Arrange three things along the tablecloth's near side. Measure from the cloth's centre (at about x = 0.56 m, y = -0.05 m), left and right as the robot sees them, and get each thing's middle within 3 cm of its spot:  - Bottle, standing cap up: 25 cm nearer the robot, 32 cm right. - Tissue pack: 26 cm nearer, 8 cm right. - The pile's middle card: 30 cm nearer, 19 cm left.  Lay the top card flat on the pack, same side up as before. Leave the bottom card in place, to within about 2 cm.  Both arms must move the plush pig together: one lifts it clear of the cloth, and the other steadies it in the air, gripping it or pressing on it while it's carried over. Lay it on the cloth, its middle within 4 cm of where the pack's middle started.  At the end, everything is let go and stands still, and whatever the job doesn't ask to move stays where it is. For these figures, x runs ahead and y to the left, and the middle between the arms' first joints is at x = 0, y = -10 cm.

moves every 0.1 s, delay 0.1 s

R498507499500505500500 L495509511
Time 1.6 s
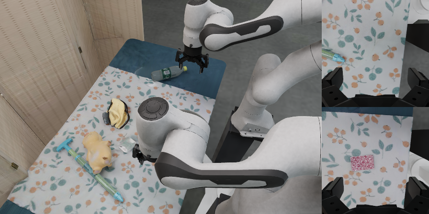C553 R536692447503600498594497467085e645604411 L496688328500600500595500469085e609604292

R496514498500511500500 L490518522
R494521497500516500500 L485526532
R495521496500513500500 L487525529
R495525496500514499500 L486528532
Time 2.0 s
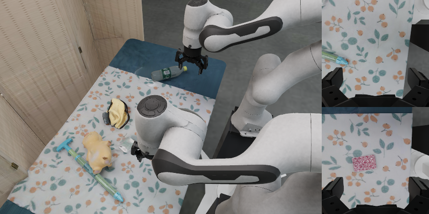C553 R535694447502600498591497458085e644603411 L493692334499600499595501468085e604602293

R494526496500516499500 L484528534
R493528496501518500500 L481529538
R495524497500514500500 L485523531
R495525497500515499500 L485525533
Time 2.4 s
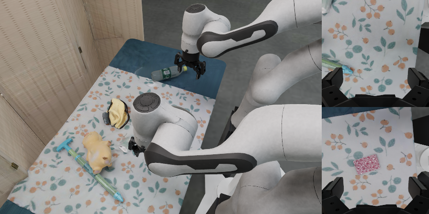C553 R533700446502600498584498446085e641602411 L490700342499600499595501468085e595599297

R495525496500516499500 L483526534
R493528496500519500500 L481529539
R495523497500515500500 L485524532
R495525497500515499500 L485526533
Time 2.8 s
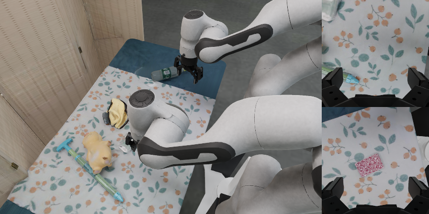C553 R532705445501600498575498434085e638601410 L486706350499600499595501468085e585597301

R495525497500516499500 L483527535
R493528496500518500500 L481529539
R495524496500514500500 L485524532
R495525496500515499500 L484526533
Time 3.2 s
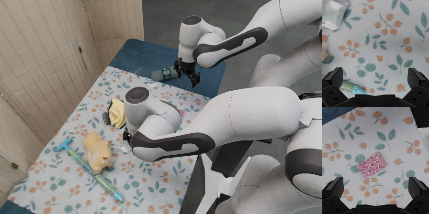C553 R530711444501600498565498424085e634600410 L482713358499600499595501468085e575596306

R495526496500516499500 L483528534
R494528496500518500500 L481531538
R495524497500514500500 L484525531
R496525497500515499500 L483527532
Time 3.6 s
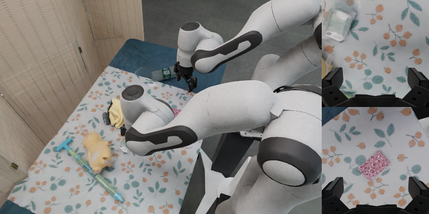C553 R529716443500600498554498416085e629598411 L478720367500600500595500469085e565597312

R495526496500517499500 L481528533
R494528496500519499500 L479531536
R495524496500514499500 L483526529
R495525496500515499500 L482528531
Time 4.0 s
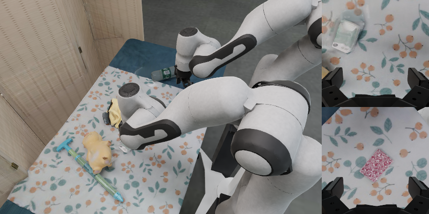C553 R527721442501600499540499409085e624597412 L474726376500600500595500469085e555600317

R495526496500516500500 L481529533
R494529496500518500500 L479531537
R496525496500514500500 L483526530
R496526496500515499500 L483528532
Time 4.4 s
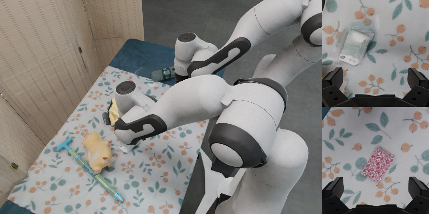C553 R526727441500600499527499404085e618597413 L470733384500600500595500469085e546604322

R496526496500516500500 L481530533
R495528495500518500500 L479532537
R496524496499514500500 L482527530
R495529495499518499500 L487520521
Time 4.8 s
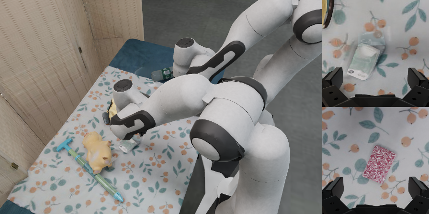C553 R524732440500600500513500401085e612596415 L466740392501600500595499469085e538609327

R493534494499522500500 L491512511
R492540493500526500500 L493506505
R492544492500528499500 L494503502
R495536494500520499500 L495502501
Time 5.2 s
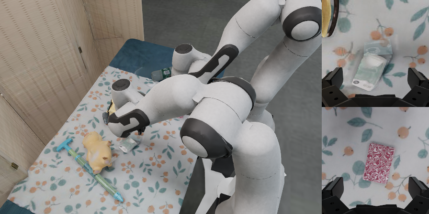C553 R523740439499600501490501401085e604597419 L465742395501600500595499469085e535611330

R496534496499513499500 L496503501
R495530497499507499500 L497503500
R495528498499505499500 L497504500
R495526498499503500500 L498504501
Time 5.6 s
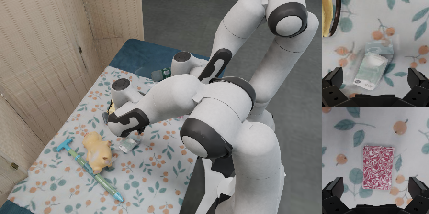C553 R523748439500600501480501402085e595598424 L464742395501600500595499469085e535611330

R495524497 L498504501
R496521497 L498503501
R496519498 L498503501
R497517499499502499500 L498503501
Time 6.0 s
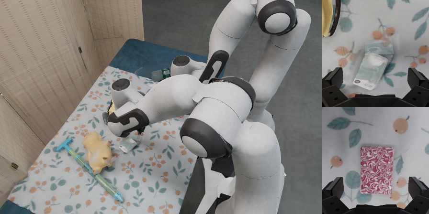C553 R522752438500600501479501402085e590599428 L464742395501600500595499469085e535612330

R497517500 L498503501
R497516500 L498503501
R497513499 L498503501
R497511497 L498502501
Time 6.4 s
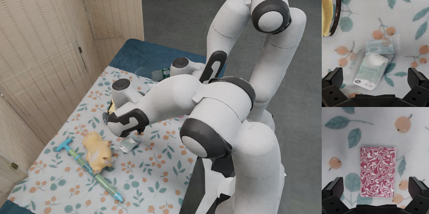C553 R522755439500600501478501402085e587600430 L464743395500600500595500469085e535612330

R497508497
R497507497
R497506497
R498506497
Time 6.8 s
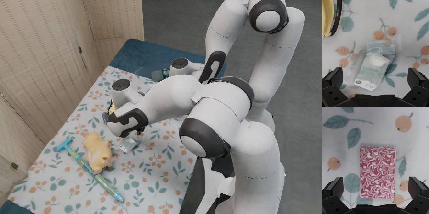C553 R522756439500600501478501402085e586601431 L463743395500600500595500469085e534612330

R498506497
R498506497
R498506497
R498506497
R499506497
R499505498
R499503499
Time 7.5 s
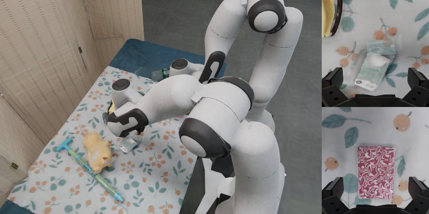C553 R521757438501600500478500403085e585601432 L463743395500600500595500469085e534612330

hold
hold
hold
hold
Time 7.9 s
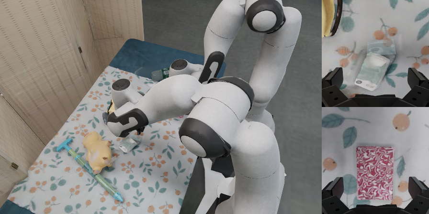C553 R521757438501600500478500403085e584602432 L463743395500600500595500469085e534612330

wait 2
R501504501500501501482 L506513505500498499491
R502507501500502501482 L511526511500496499491
R503510500500503500485 L515535515500495499494
R504509499499502500495 L513532513500496500500
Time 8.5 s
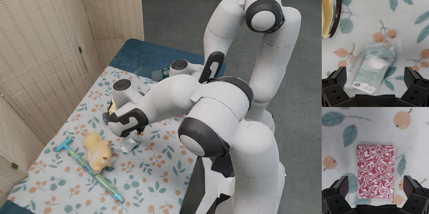C553 R521758438500600501476500403067e583602433 L465747397500600500596500472076e533614332

R503511498499502500500 L509531509
R502511499 L504527505
R502512499500502500500 L501524502
R502509499e489504497 L499517501
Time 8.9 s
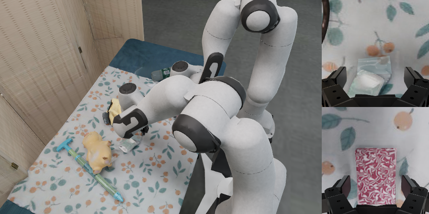C553 R522761438500600500475500403067e580604434 L468755399500600499597500474076e531617335

R500506499e492503494 L499515501
R499502499 L498513501
L498512502
L498513502
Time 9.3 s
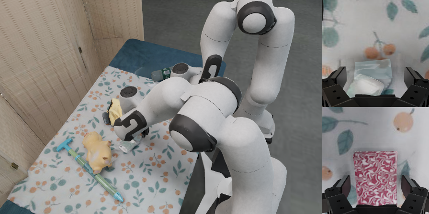C553 R522763438500600501473501404067e578604434 L469759399500600499597500474076e529619337

L498513502
L498513502
L498512502
L498509502
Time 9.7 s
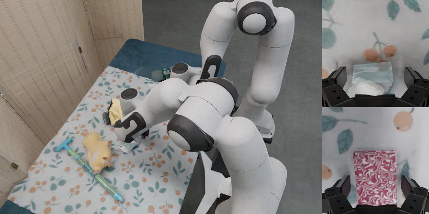C553 R522763438500600500473500404067e578604433 L469762399500600499597500474076e528621338

L498506502
L497503502
L497502502
L498501502
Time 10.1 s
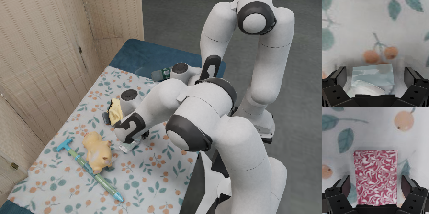C553 R522763438500600500474500404067e578604433 L468763399500600500597500474076e527621338

L499502501
hold
hold
hold
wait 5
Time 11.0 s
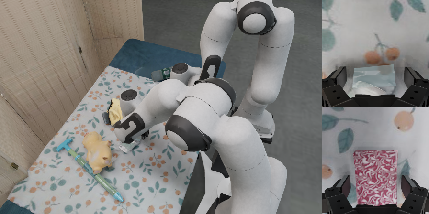C553 R522763438500600500474500404067e578604433 L468764400500600500597500474076e527622339

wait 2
R500500500500500500482 L500499500500500500469
R500500500500500500482 L500499500500500500469
R500500500500500500485 L500499500500500500473
R500500500500500500494 L500499500500500500482
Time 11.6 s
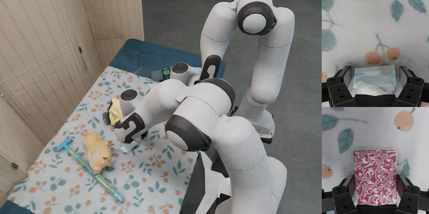C553 R522762438500600500474500404052e578604433 L468764400500600500597500474054e527622339

L500500499500500500491
L501500499500500499492
L501500499500500499492
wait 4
R501492499 L501491499
R501483499 L501482499
R501474500 L501473499
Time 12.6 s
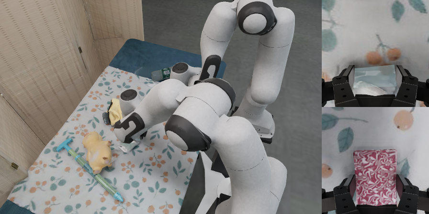C553 R521762438499600499473499404052e580604432 L467763400500600500597500474053e527621338

R503466502 L502465498
R505471504 L504469497
R507478504 L506476497
R508487503 L507485496
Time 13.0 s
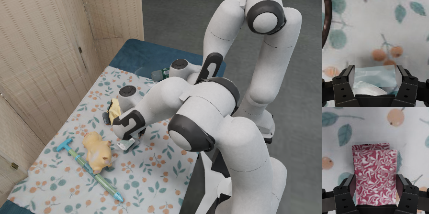C553 R520755437498600499473499404052e584601430 L466757401498600500597502474053e529619337

R509493503 L509492495
R508496502 L508495495
R507496502 L507496495
R505496502 L507496495
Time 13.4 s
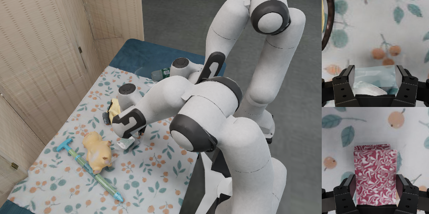C553 R521755437498600500473499404052e587601429 L466756401499600500597501475053e530618336

R505496502 L506496495
R505496502 L505496496
R505496502 L505496496
R505496502 L505496497
R505496502 L505496497
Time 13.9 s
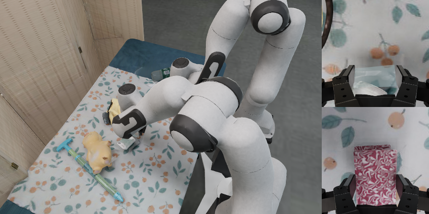C553 R521755437499600500473499404052e587600429 L467756401500600500597500475053e530618336

R504495502 L504496497
R503496502 L504496496
R501497501 L504497496
R501498501 L504497496
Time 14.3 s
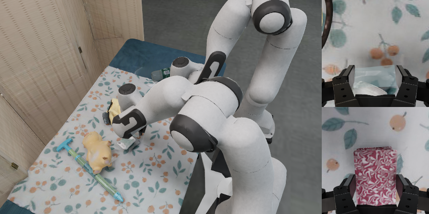C553 R522754438500600500474500404052e588600429 L467756401500600500597500475053e530618336

L504497496
L504497497
L504496497
L504496497
